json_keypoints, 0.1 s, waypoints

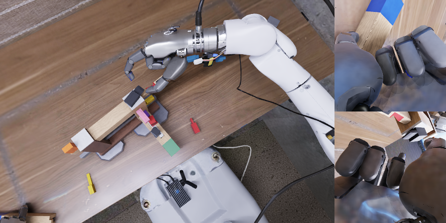R 572 -40 262, -27 82 -51, -95 -31 1, 42, tips -25 -137 238, -22 -185 237, -4 -138 138, 19 -142 130, 33 -145 124. L 474 511 23, 29 41 -87, 85 -53 4, 34, tips -49 146 229, -48 188 231, -18 138 131, 4 142 127, 22 144 123. Camera 386 2 768, 18 -11 -98, -54 -84 0
{"right": {"points": [604.4, -138.1, 322.4, 601.8, -30.2, 261.4, 542.3, -49.3, 262.1], "thumb": [-25.4, -137.5, 238.1], "index": [-21.6, -185.1, 237.3], "middle": [-4.0, -138.1, 138.4], "ring": [18.7, -141.9, 130.0], "little": [32.5, -145.1, 123.9]}, "left": {"points": [438.9, 462.2, 126.4, 496.6, 496.9, 23.5, 450.9, 525.4, 21.5], "thumb": [-49.2, 145.9, 229.1], "index": [-48.1, 188.5, 230.5], "middle": [-18.4, 138.3, 130.6], "ring": [4.3, 141.9, 127.0], "little": [22.4, 144.5, 123.3]}}

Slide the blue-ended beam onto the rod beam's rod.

{"right": {"points": [603.7, -137.3, 322.0, 602.1, -29.3, 260.8, 541.1, -48.7, 261.5], "thumb": [-25.2, -138.0, 237.9], "index": [-21.3, -184.4, 237.1]}, "left": {"points": [440.9, 462.1, 149.1, 482.9, 506.0, 45.1, 465.8, 516.5, 44.6], "thumb": [-49.4, 145.4, 229.2], "index": [-47.7, 187.7, 230.4], "little": [22.3, 144.7, 123.1]}}
